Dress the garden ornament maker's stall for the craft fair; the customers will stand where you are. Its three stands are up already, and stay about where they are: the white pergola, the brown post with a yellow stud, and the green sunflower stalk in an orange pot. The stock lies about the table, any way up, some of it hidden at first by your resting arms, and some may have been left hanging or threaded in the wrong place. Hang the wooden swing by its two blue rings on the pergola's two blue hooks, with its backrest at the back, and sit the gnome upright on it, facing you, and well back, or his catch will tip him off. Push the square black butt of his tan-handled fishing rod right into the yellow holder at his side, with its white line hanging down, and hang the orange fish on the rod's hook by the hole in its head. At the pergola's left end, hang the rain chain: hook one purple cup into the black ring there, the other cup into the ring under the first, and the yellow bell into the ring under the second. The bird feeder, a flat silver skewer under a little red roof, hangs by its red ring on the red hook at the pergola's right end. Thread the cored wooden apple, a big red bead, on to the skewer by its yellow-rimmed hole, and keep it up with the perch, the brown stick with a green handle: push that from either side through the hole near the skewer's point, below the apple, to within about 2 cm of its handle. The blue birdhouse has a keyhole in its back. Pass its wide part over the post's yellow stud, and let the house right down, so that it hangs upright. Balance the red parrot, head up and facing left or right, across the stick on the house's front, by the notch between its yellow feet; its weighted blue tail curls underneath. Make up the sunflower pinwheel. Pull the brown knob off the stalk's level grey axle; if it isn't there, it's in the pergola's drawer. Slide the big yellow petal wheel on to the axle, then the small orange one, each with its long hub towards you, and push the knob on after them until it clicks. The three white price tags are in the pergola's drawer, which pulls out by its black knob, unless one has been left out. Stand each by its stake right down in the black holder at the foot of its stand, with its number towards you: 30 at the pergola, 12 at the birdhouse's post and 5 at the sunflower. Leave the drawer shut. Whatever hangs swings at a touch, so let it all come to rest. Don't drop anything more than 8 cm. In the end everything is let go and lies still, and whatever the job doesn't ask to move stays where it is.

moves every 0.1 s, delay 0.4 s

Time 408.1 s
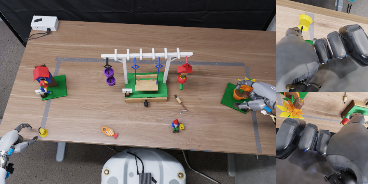C564 R601716347452587514468498405065e614709222 L382770325548580537436502577043e422712203

R506500499
R504501499
R502502500
R501502500
hold
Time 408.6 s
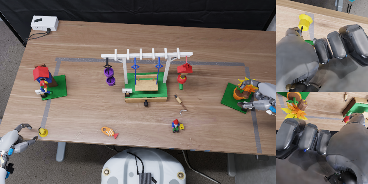C564 R604715346449585515465495406065e615708221 L382770325548580537436502577043e422712204

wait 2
L505507505501498501500
L509514508501496501500
L511513507
L509510506
L506508506
L507510504
